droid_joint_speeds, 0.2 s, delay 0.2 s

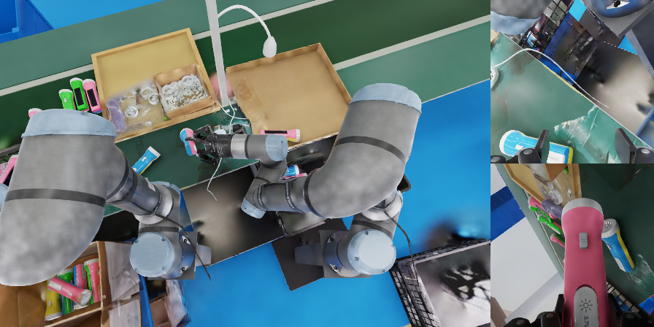R joints -27 -117 -129 45 103 124, 345 226 200, 20 92 -35, -67 -13 -73, 42. L joints 2 -90 -123 -100 79 -136, 176 536 129, 22 -66 -72, -71 40 -58, 64. Camera -7 39 954, 35 1 -94, -1 -100 -1

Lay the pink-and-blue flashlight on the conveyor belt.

[0.00, 0.00, 0.00, 0.00, 0.00, 0.00, 0.98, 0.39, 0.14, 0.06, 0.26, 0.39, -0.03, 0.27]
